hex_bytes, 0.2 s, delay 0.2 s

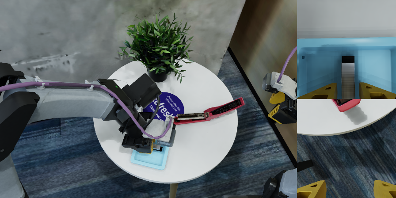R 356 630 375, -44 89 15, 32 0 95, 42. L 16 696 294, 42 90 -12, -25 -2 -97, 17. Camera 718, 1 84 54, 100 -1 0

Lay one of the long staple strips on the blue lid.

8008008008008008008BC7B481E8557BF7C87E0CF8
